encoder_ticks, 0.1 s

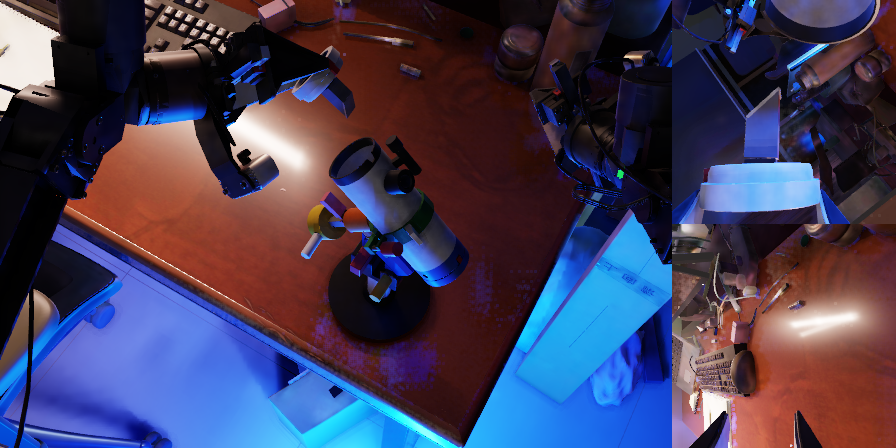R joints 6 99 84 -15 -14 64, 516 -206 216, 79 33 -51, -34 -46 -82, 33. L joints -16 103 115 -39 45 142, 436 52 371, 41 -85 -34, 34 49 -80, 55. Camera 2 -4 879, 48 4 -88, 2 -100 -3
2122,3174,3004,1873,1892,2771,33,1867,3218,3360,1605,2555,3665,55

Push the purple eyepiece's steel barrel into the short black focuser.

2114,3210,3011,1849,1951,2653,34,1848,3200,3380,1503,2475,3775,15
